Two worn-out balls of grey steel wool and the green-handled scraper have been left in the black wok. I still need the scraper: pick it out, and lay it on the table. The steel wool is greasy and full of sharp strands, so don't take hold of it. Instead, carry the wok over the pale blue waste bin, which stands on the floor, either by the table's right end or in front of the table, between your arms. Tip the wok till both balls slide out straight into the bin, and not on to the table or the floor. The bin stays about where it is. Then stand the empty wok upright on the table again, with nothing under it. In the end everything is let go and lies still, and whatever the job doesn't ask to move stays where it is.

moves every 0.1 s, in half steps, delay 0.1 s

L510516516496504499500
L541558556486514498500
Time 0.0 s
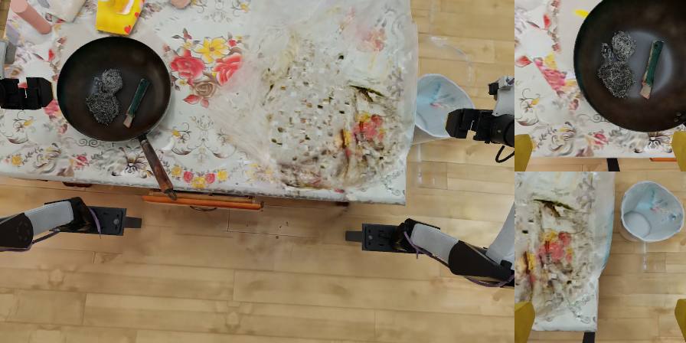C580 R634680310503589546600499497094 L382680325504588546600498496094

L587622597472528498500
L637684620462538499500
L663716608459540502500
L657700575469534506500
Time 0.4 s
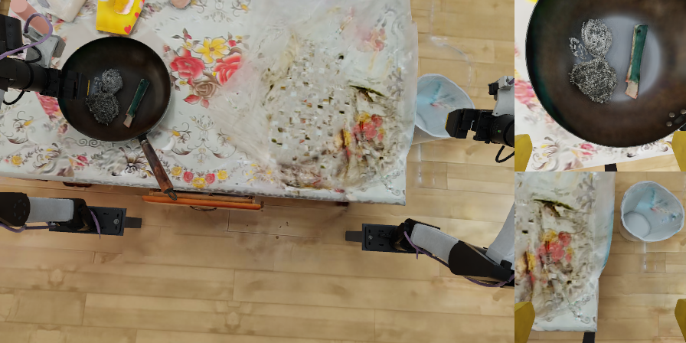C580 R634680310503589546600499497094 L401707339512597522597494475094

L615640546485522506500
L559566528500508502500
L517514521508498501500
L496496516508494501500
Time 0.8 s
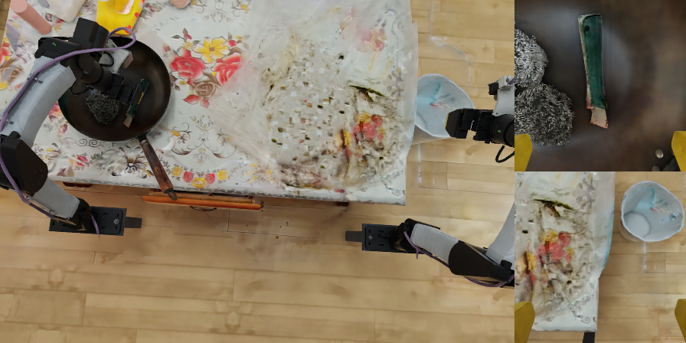C580 R634680310503589546600499497094 L417724343512598512593493464094

L495498507504496501500
L496498501
L496498501
L494498499
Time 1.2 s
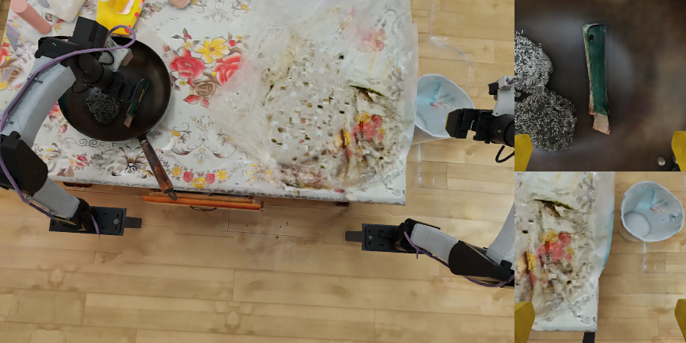C580 R634680310503589546600499497094 L417724344512598513593493465094

L494498499
L494498499
L494498499
L494498499
L496498499
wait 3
L500522500502498500460
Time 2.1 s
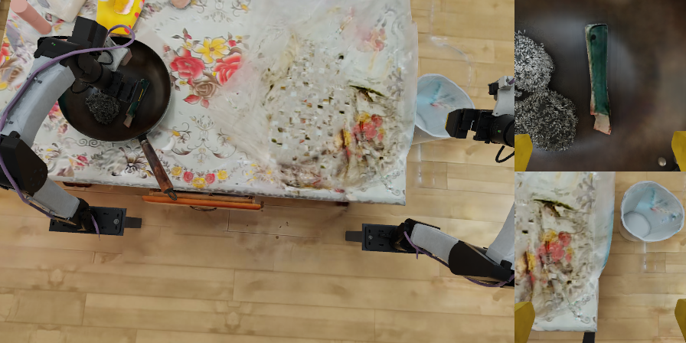C580 R634680310503589546600499497094 L417724344512598514594493465094

L502544502502498500460
L503564505502496500475
L508566515504496501495
L511572522
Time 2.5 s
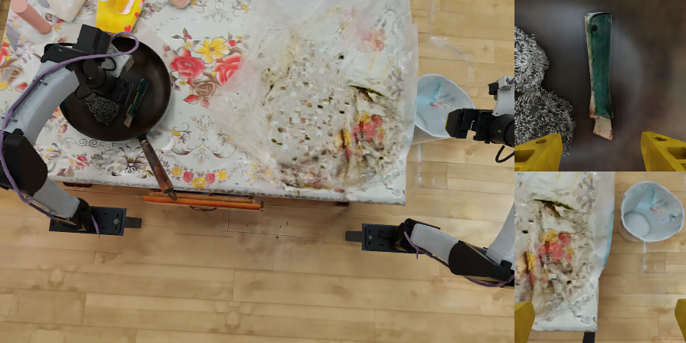C580 R634680310503589546600499497094 L416732343511599513594494467051

L513578524
L511564520
L512558518
L512550518
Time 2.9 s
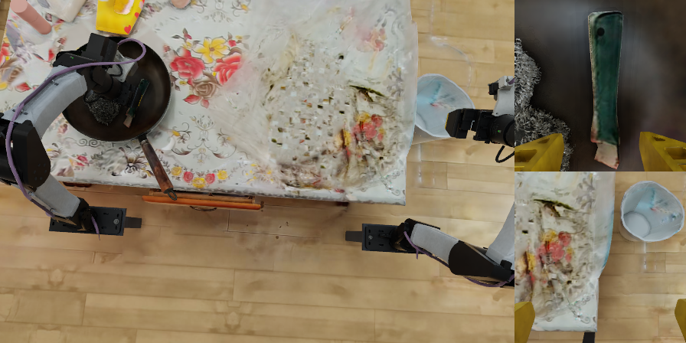C580 R634680310503589546600499497094 L416742345511598514595494469051

L512552514
L511548508
L511542508
L511536506
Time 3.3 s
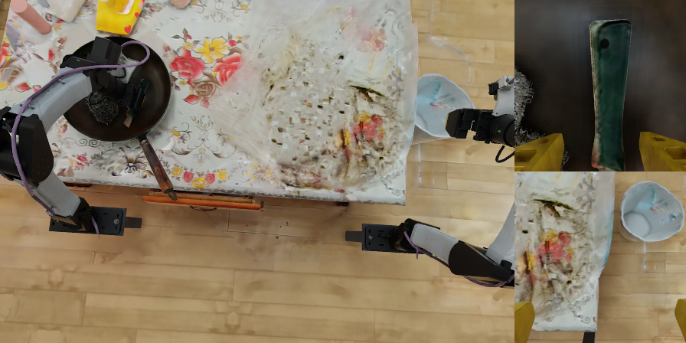C580 R634680310503589546600499497094 L417747347511598515595494469051

L512536504
L510538501
L510538499
L510536499
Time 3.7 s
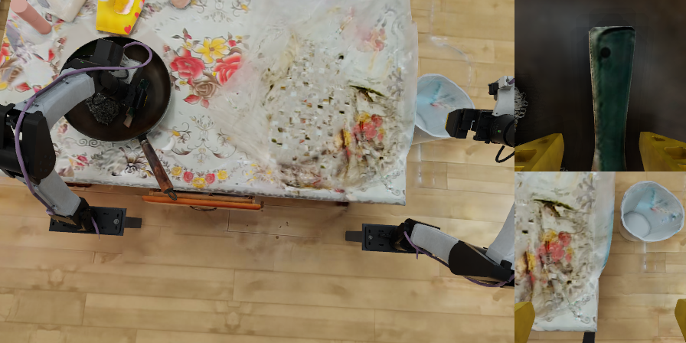C580 R634680310503589546600499497094 L417750348511598516595494469051

L510534499
L508528497
L508524497
L507520495
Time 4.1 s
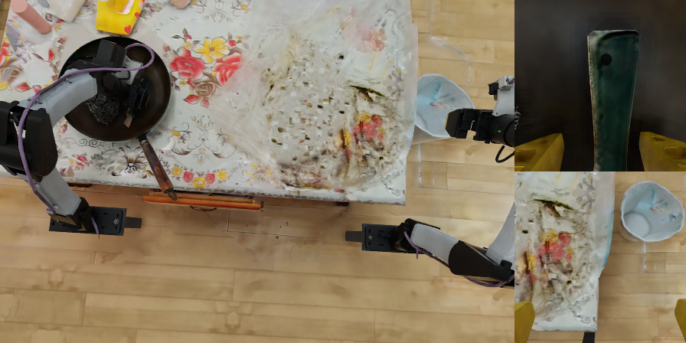C580 R634680310503589546600499497094 L418752348511598517595494469051

L507520495
L507520493
L507520493
L507520493494502501500
L507520493494502501500
L507518493494502501500
L507518493
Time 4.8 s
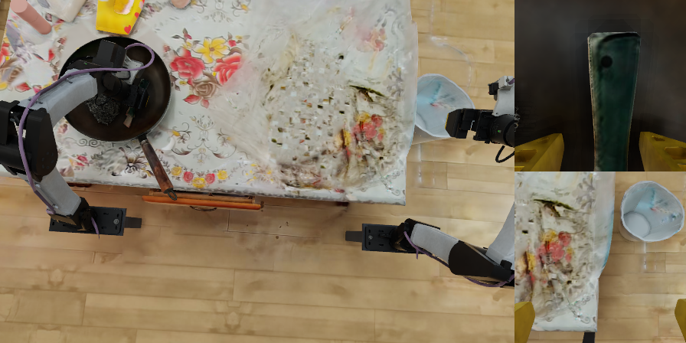C580 R634680310503589546600499497094 L418752349511598517595494469051

L507518493
L507518493
L507518493
L507518493496502501460
L505514495496502501460
L505508497498502502469
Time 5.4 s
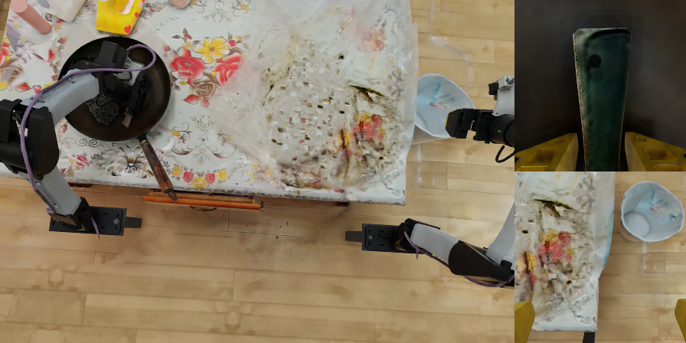C580 R634680310503589546600499497094 L418754348511598515595494469029

L503506496498502500472
L503506496498502500472
L503506496498502500472
L502506498
L503506496
L502506498
L502506498
L495480493498498502490
L489456490498494502490
L484428486498490502490
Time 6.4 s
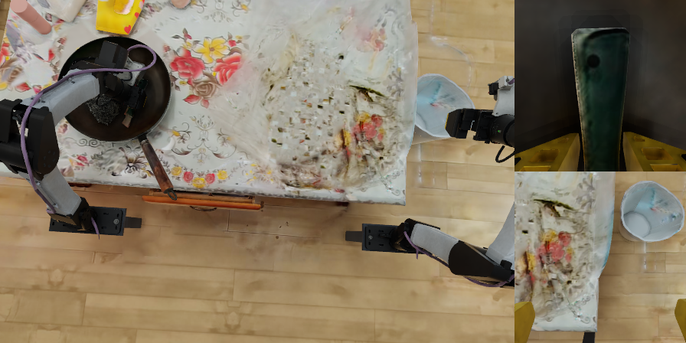C580 R634680310503589546600499497094 L418753347511598514595494469029

L480402485500486500490
L475380490506482499490
L471376490508480499490
L462384483504474501490
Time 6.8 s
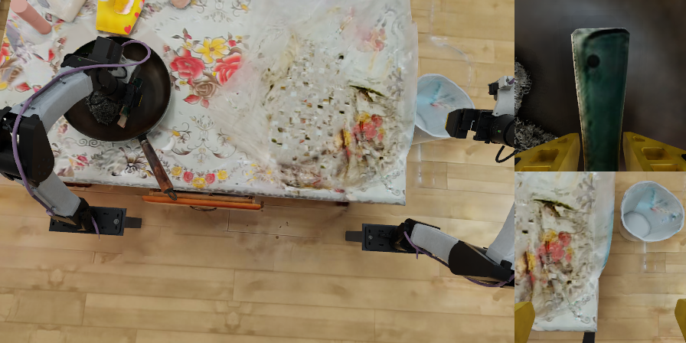C580 R634680310503589546600499497094 L416741345510598515597494475029

L455394473502472500490
L446404466500464500490
L439410461500458500490
L431426456502452502490
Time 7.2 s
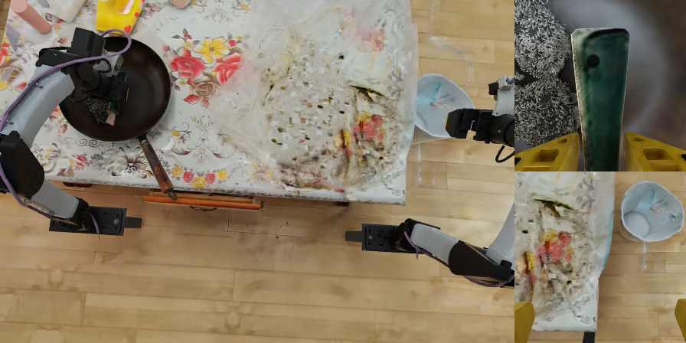C580 R634680310503589546600499497094 L409729341508599515599494490029

L428440453502448502490
L426460451502444502490
L423478445500442502490
L425486445500442502490
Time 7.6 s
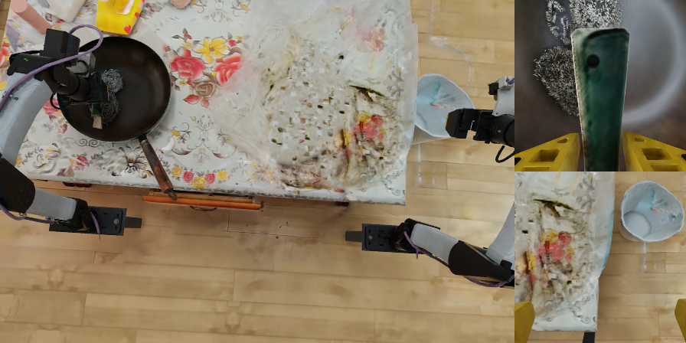C580 R634680310503589546600499497094 L399723335503598517598494517029

L425486447502442502490
L426482451504442503490
L426482453504442503490
L428484451504442503490
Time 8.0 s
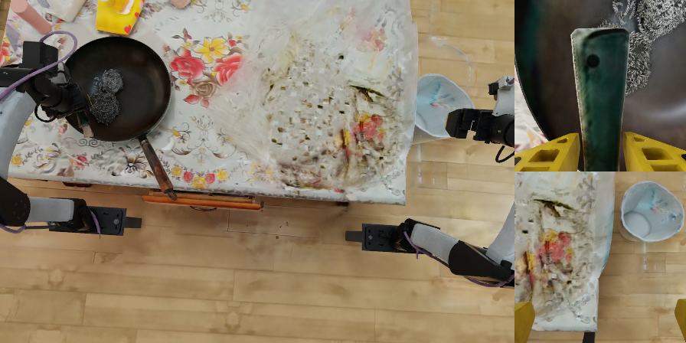C580 R634680310503589546600499497094 L388723328497599517590495544029

L428486449502442502490
L429488447502444502490
L428488449502444502490
L429488447502444502490
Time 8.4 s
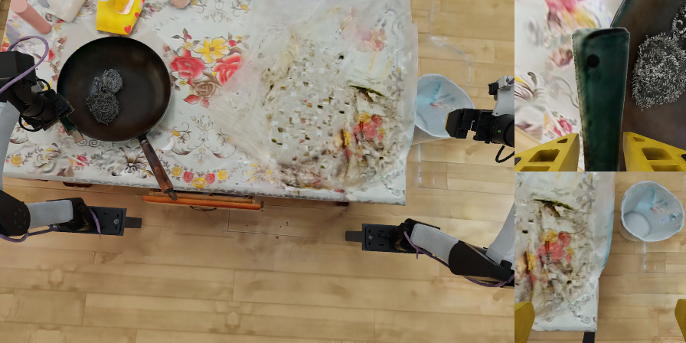C580 R634680310503589546600499497094 L377723321493599515573495568029

L429488447501444504490
L431488446501444504490
L431490446501444504490
L433504446499446504490
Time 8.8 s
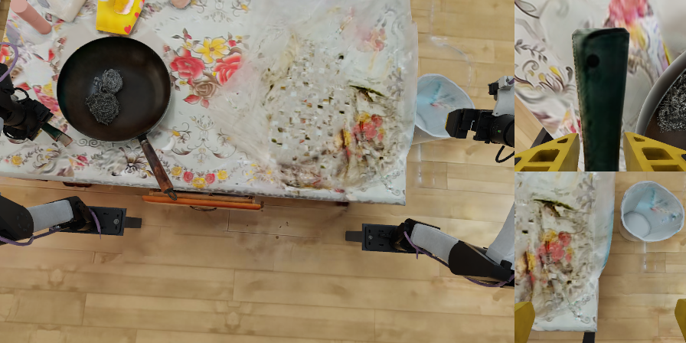C580 R634680310503589546600499497094 L365723315489599513550495586029

L435516446497446504490
L446540454497454504490
L454554467499460506490
L466568481499470508490
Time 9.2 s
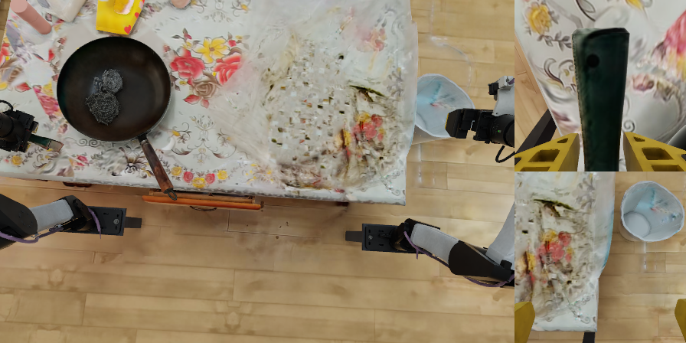C580 R634680310503589546600499497094 L357729307487599506527498596029

L471572492501478508490
L476548501503484508490
L477542505503488508490
L479538509505492511490
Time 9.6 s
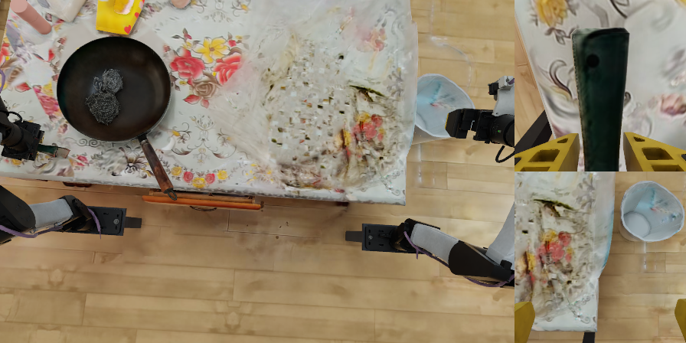C580 R634680310503589546600499497094 L356740305486599503519499598029

L483544504501492508490
L486534500499494506490
L485524504501494506490
L487518504501496506490
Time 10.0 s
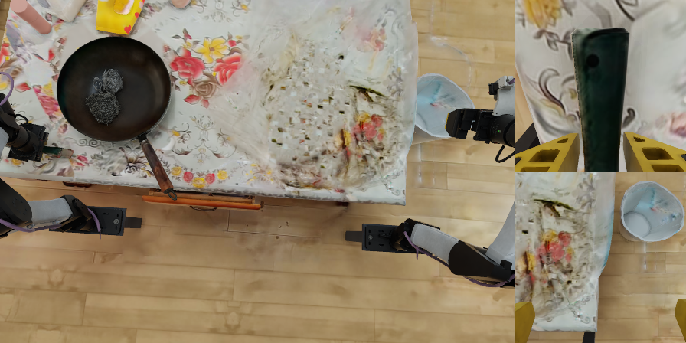C580 R634680310503589546600499497094 L355746305485599503517500599029

L490520499501496506490
L490520497499496506490
L492518497499496506490
L490516499497498506490
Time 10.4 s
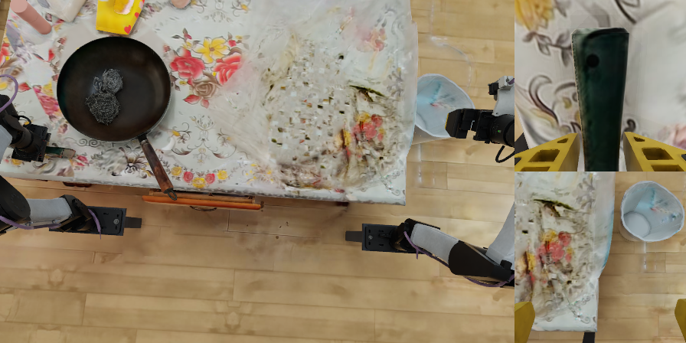C580 R634680310503589546600499497094 L355750306484599503515500599029

L490516497497498506490
L492512497
L493506495
L493500495
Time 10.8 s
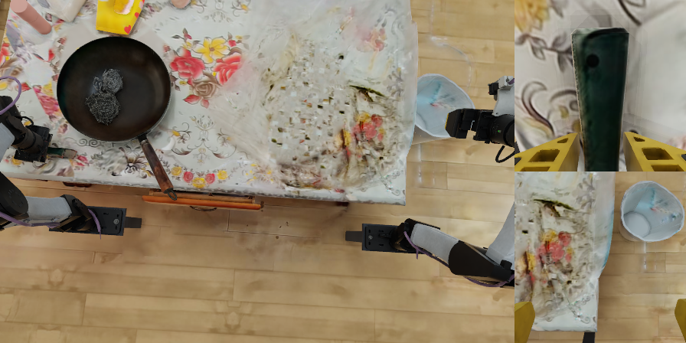C580 R634680310503589546600499497094 L354752306484599502515500599029

L493498495
L495498493
L495498493
L495498493
L495498493
L495498493
L495498493
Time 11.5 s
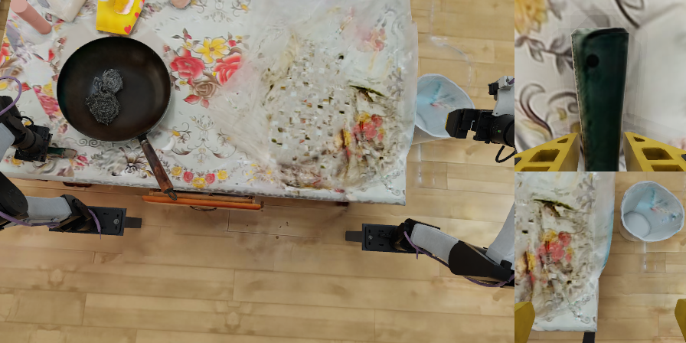C580 R634680310503589546600499497094 L354752306483599503515500599029

L495498493
L497500493
L499500496
hold
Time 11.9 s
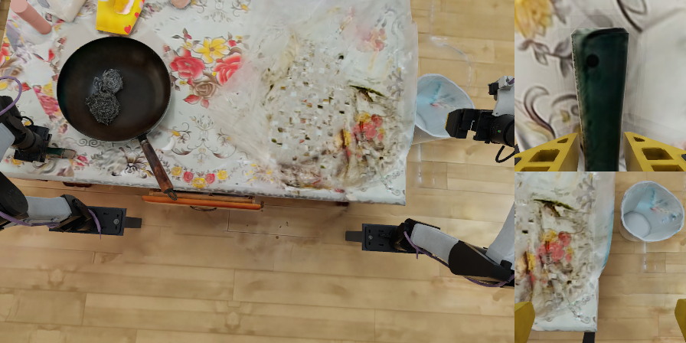C580 R634680310503589546600499497094 L353752305482598502515501599029

hold
hold
L500498498500498500540
L500496498500498500540
L500492498500500500540
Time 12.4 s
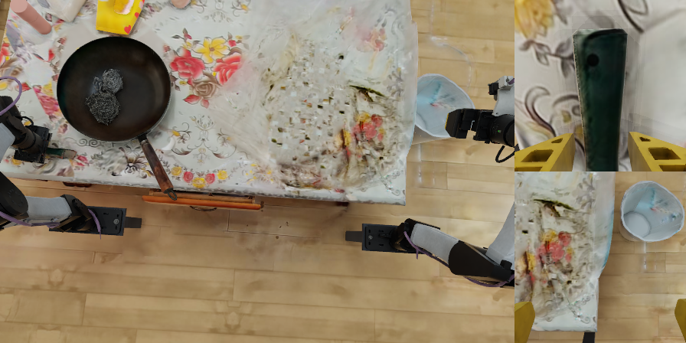C580 R634680310503589546600499497094 L353752305482598502514501599066

L502488498500500498513
L507462495498500498508
L511436491
L517400492498500498500
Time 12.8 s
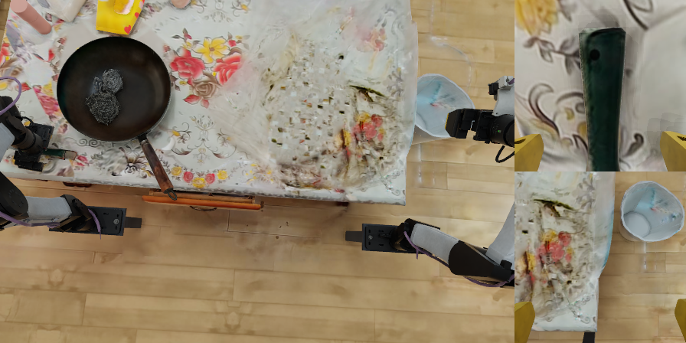C580 R634680310503589546600499497094 L354750304483599500514503599079

L522380489496500497500
L539378483492504497500
L552386473487506494500
L575402466483512494500
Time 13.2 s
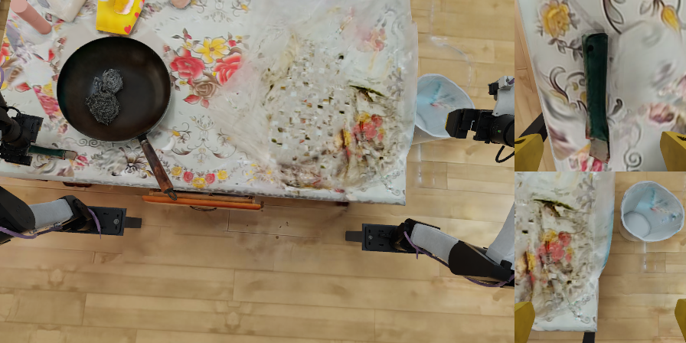C580 R634680310503589546600499497094 L357732306481598503516500599079

L588414464480516495500
L596438465482520496500
L593456469482520497500
L571470472486514498500
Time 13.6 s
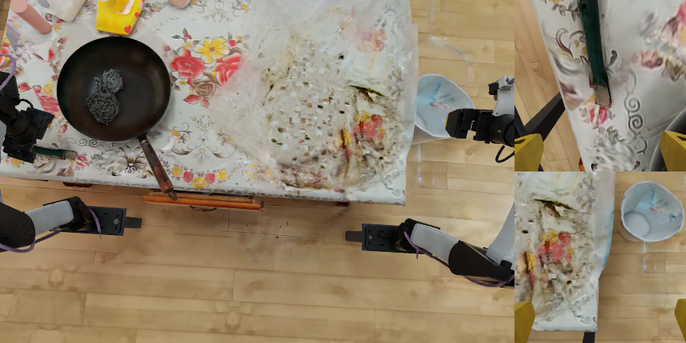C580 R634680310503589546600499497094 L372722304483599498529507595079

L567478481490514499500
L572482488492516499500
L566484493494516499500
L572484494494520497500
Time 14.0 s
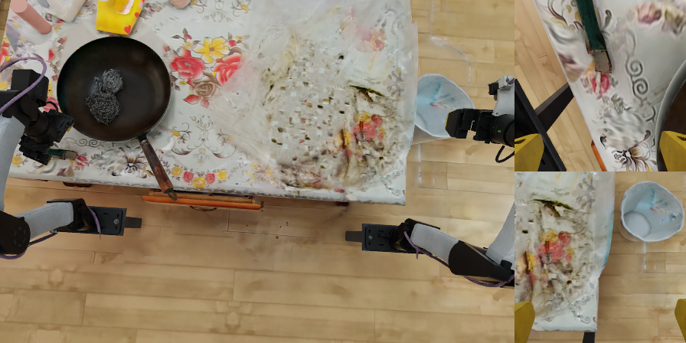C580 R634680310503589546600499497094 L384720303483598495542512590079

L576488495490520497500
L572490494490518497500
L578490493490520497500
L580490491489520494500
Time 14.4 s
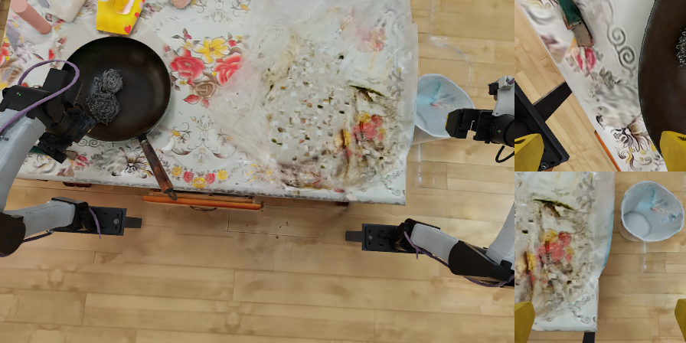C580 R634680310503589546600499497094 L395720304481598495553514584079

L574488490489518494500
L578490489489520494500
L581490487487522494500
L575490484486522496500
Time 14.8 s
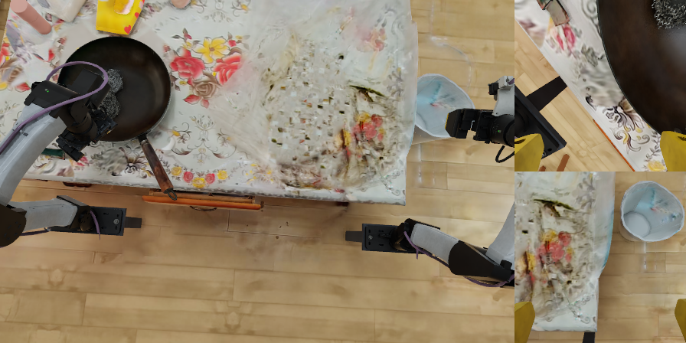C580 R634680310503589546600499497094 L407719304481598494565517574079

L577490487487522494500
L579490485486522496500
L573490486486522496500
L576498493489522494500
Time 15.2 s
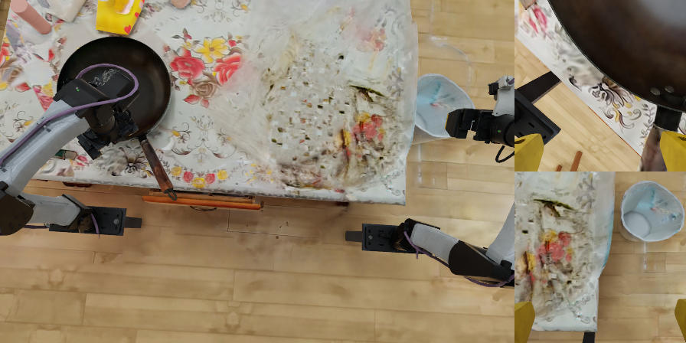C580 R634680310503589546600499497094 L421719304482598494575518563079

L575504496491520491500
L585508500493522489500
L566504501495518489500
L557526500497516492500
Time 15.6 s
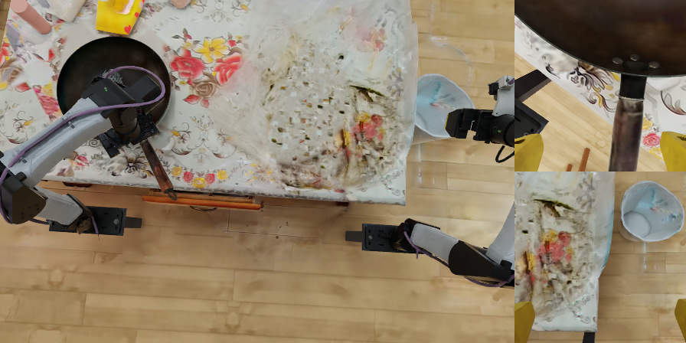C580 R634680310503589546600499497094 L432721305483598494582517554079

L549546497497516492500
L547558495495516493500
L528562486492514497500
L510554485494508497500
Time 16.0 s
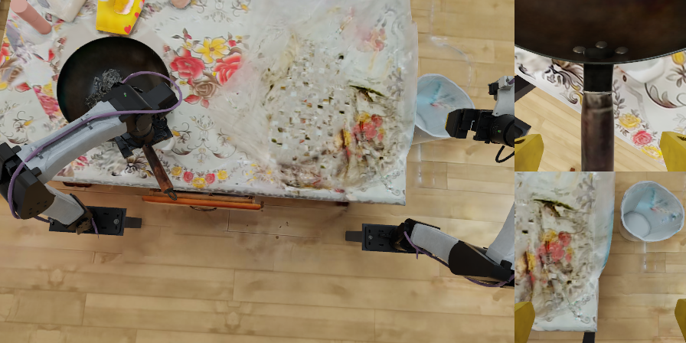C580 R634680310503589546600499497094 L438729305484599495586516549079

L498544484494504497500
L500530488494504497500
L501520490494504497500
L500516488494504497500
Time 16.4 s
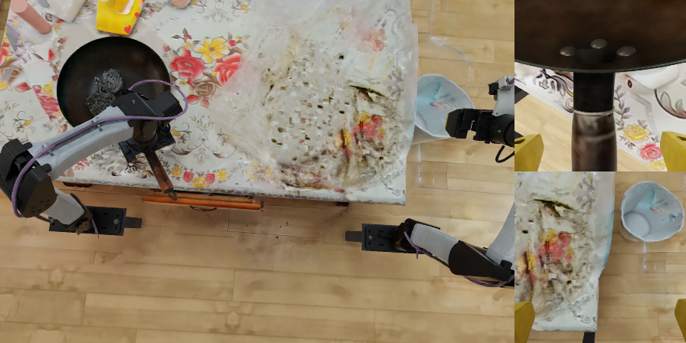C580 R634680310503589546600499497094 L437735304484598494586517548079

L494518483492502501500
L492516483492502501500
L492514483492502501500
L492514483492502501500
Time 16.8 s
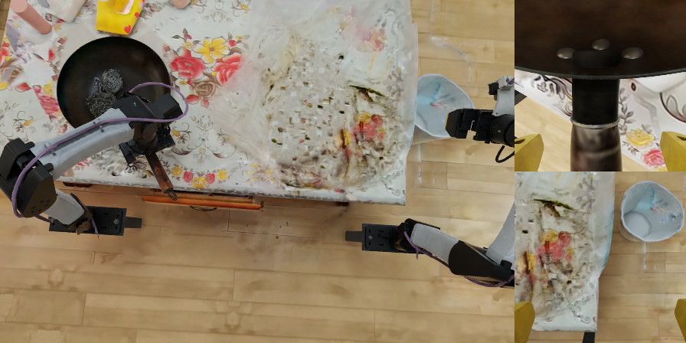C580 R634680310503589546600499497094 L435737303482598493586519548079

L492514483492502501500
L496508487492502501500
L497504490494502499500
L499502490494502499500
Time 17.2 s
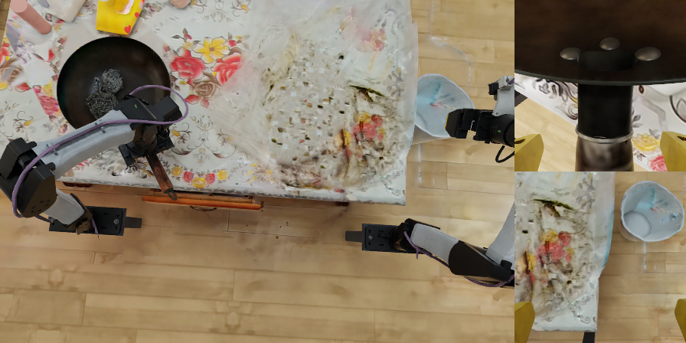C580 R634680310503589546600499497094 L434739302482598492586520548079

L499502490494502499500
L499500490492502499500
L497500490492502499500
L500500488492502499500
L500500488492502499500
L500500488494502499500
L500500488494502501500
L500500488494502499500
L497500490492502501500
L497500490492502501500
R500500500500500500472 L498500488492502501460
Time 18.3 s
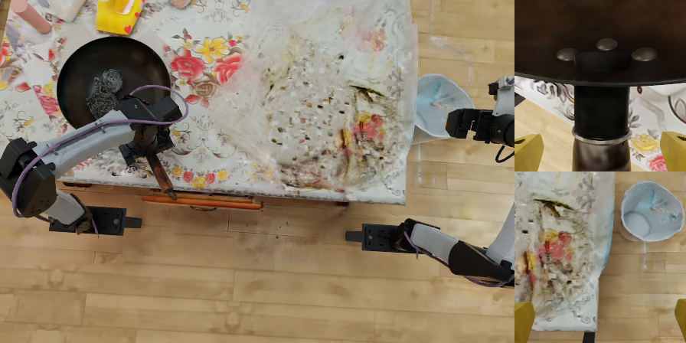C580 R634680310503589546600499497094 L435739302482598492586519547079

R500500500500500500472 L498500488494502501460
R500500500500500500485 L498500488492502501460
L497500490492502501460
L497500490494502501470
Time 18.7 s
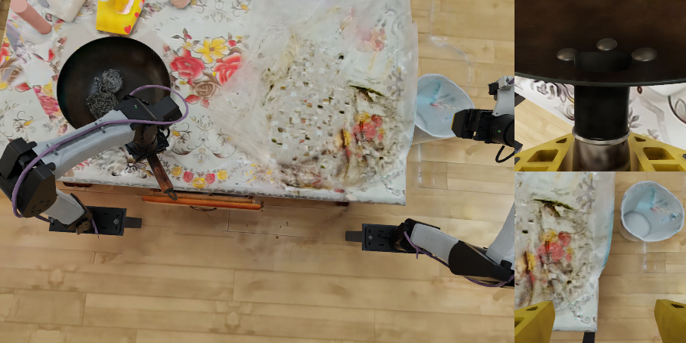C580 R634680310503589546600499497067 L435739302482598492586519547026

L498500488494502501475
L498500488494502501475
L497500490494502501475
L497500490492502501490
L497500490494502501490
L497500490494502501490
L497500490494502501490
L497500490494502501490
L497500490494502501490
R493502503500494498500 L520498503501512494490
R485504508503488496500 L542496518508522489490
R472508514505478493500 L567494524510536483490
R461510521508470489500 L593492529513548478490
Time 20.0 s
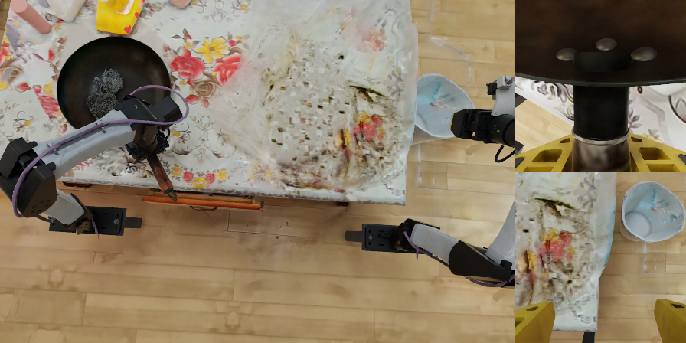C580 R632681311501589545600498500067 L435739302480598492586521546026

R448506527512460484500 L602490524514552476490
R439504530517454480500 L608490523514552476490
R433504529519450478500 L609490517512548475490
R433504529521450479500 L603490515511544479490
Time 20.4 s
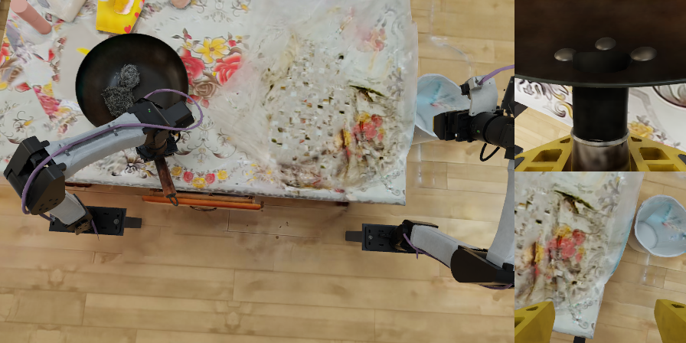C580 R622684314496588547597492523067 L443740301481598495594520528026

R432502527523450479500 L600490510511542479490
R430502526525450479500 L598490506509540479490
R428502522525450481500 L601490502509540479490
R428500520527452482500 L603490498507542479490
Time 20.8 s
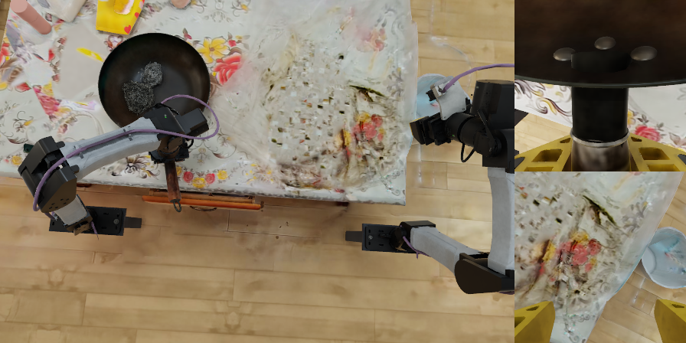C580 R609688315490585551586482547067 L450740299480598497597520515026

R427500516529452482500 L602490494507542479490
R424500511529452484500 L602490490507542479490
R422498507529452484500 L599490486507542479490
R423498505530452486500 L599490484505542478490
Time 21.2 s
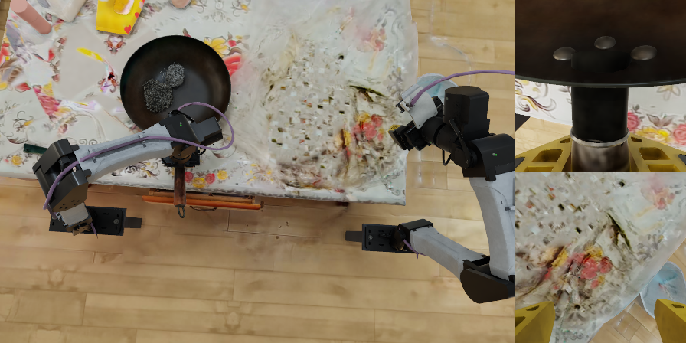C580 R597691315482582555570471566067 L458740296480598500598520501026

R421498499530452486500 L598490479505542478490
R422500495530452488500 L598490478503542480490
R421496491532452488500 L597492473503542480490
R421496487532454490500 L595492471503542480490
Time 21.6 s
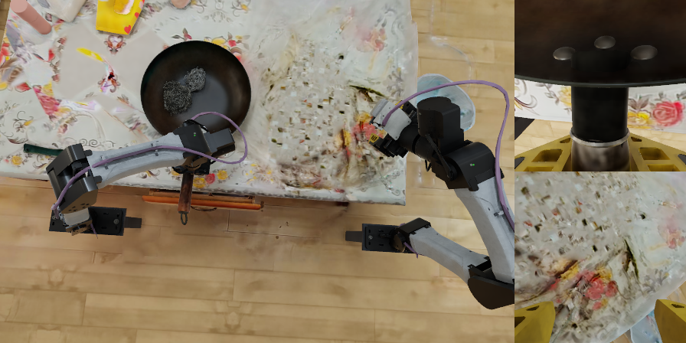C580 R584694312472578556548461578067 L466740292480598502597520487026

R422496483534454491500 L592492466503542480490
R424496479533454493500 L590492462501542480490
R425496475533456495500 L588492460501542480490
R425496471533456495500 L589492456499542480490
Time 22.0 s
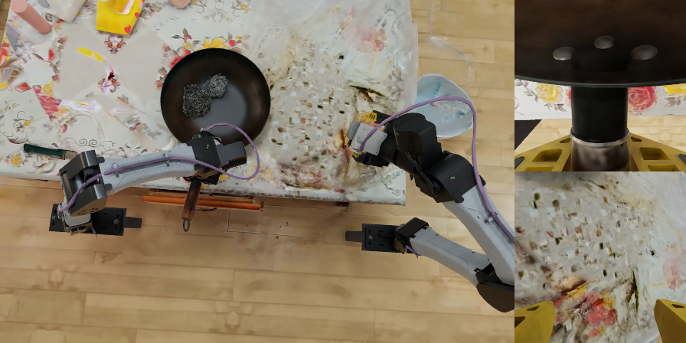C580 R572697306461574556525450583067 L472740287480598506594521474026

R426494467535456497500 L587492454499542480490
R428494464535456497500 L588492452499542480490
R433494460535458499500 L584492447497540479490
R433492456534458501500 L583492445497540479490
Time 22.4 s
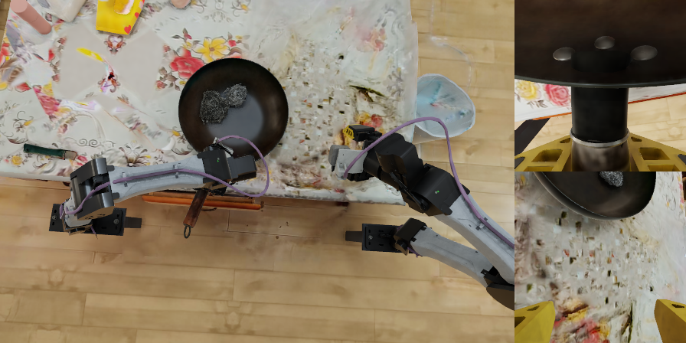C580 R561700298450569553502440580067 L478740282481598508590521461026

R436492453534458503500 L578492446497538479490
R439492449534458503500 L574492448495536479490
R441492445536458505500 L570492451495532481490
R444492442535460507500 L567494453495530481490
